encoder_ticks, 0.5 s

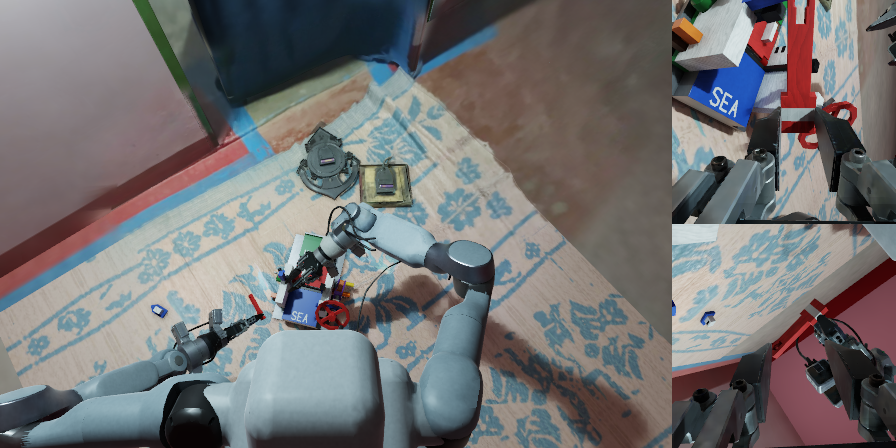R joints -2 69 -69 65 -121 12 65, 325 120 277, -54 72 -43, -81 -29 52, 37. L joints 111 -7 -7 -111 -114 -5 27, 236 211 245, 52 -68 -52, 15 -53 83, 21. Camera 48 -24 1555, 35 0 -94, 0 -100 0
2030,2830,1263,2790,671,2184,2789,37,3311,1966,1965,790,753,1997,2357,21

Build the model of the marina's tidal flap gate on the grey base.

1981,2785,1285,2863,801,2296,2817,38,3256,1906,1979,882,954,2019,2540,0
